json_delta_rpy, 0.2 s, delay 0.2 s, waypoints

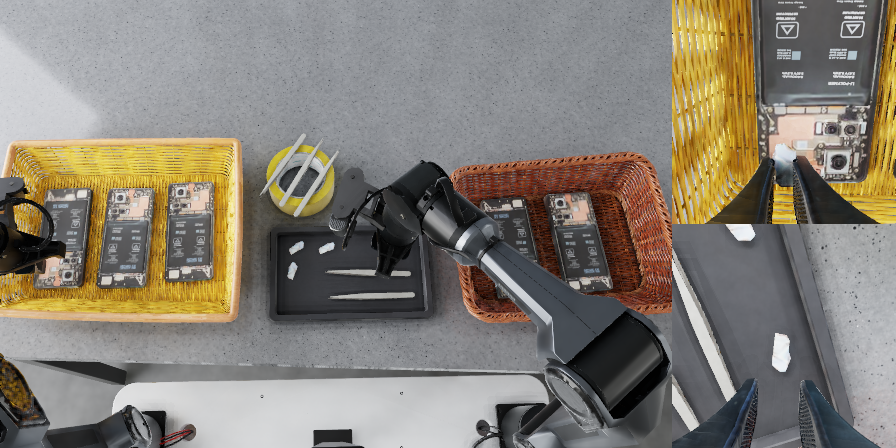R 277 -90 57, 8 6 -99, 93 -35 5, 22. L 248 432 62, 4 2 -100, 3 -100 -2, 11. Camera -1 4 861, 35 -2 -94, -2 -100 1

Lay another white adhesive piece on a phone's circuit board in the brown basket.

{"right": {"position": {"x": 2.8, "y": 6.3, "z": -21.0}, "rotation": {"roll": -3.5, "pitch": 4.8, "yaw": 0.0}, "grip": 0.21}, "left": {"position": {"x": 4.4, "y": -1.2, "z": -11.3}, "rotation": {"roll": -1.4, "pitch": 2.7, "yaw": -0.3}, "grip": 0.05}}
